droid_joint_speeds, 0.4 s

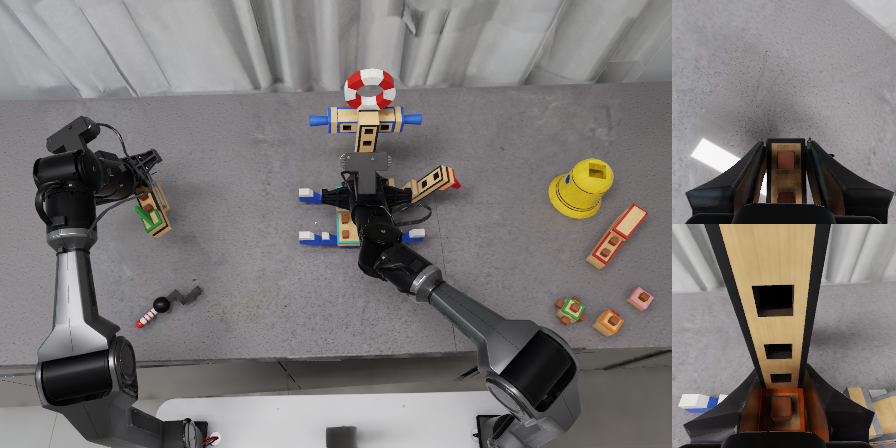R joints 44 100 -80 -62 38 83, 446 -52 128, 86 3 -51, 1 -100 -4, 31. L joints 11 99 -103 -5 71 -22, 429 356 155, 46 2 -89, 47 -85 23, 31. Camera -6 -8 888, 42 1 -91, -2 -100 -2

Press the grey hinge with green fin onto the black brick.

[-0.10, -0.39, 0.50, -0.30, -0.24, 0.27, 1.00, -0.12, -0.18, 0.08, -0.20, 0.00, -0.48, 1.00]
